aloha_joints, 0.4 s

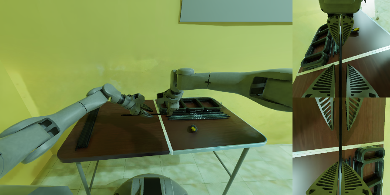R joints -2 -34 -92 -92 2 -56 55, 427 -118 96, 42 1 -91, 91 4 42, 7. L joints 37 34 47 -75 -4 6 -56, 419 0 100, 32 -71 -63, -90 -4 -43, 34. Base. Camera -241 25 566, 89 1 -46, 1 -100 0
[0.644, 0.601, 0.814, -1.307, -0.065, 0.100, -0.985, 0.28, -0.029, -0.593, -1.601, -1.609, 0.031, -0.978, 0.963, 0.06, 0.000, 0.000, 0.000]

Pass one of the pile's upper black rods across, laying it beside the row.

[0.646, 0.651, 0.785, -1.383, -0.088, 0.139, -1.014, 0.30, -0.024, -0.690, -1.603, -1.635, 0.031, -0.907, 0.966, 0.00, 0.000, 0.000, 0.000]
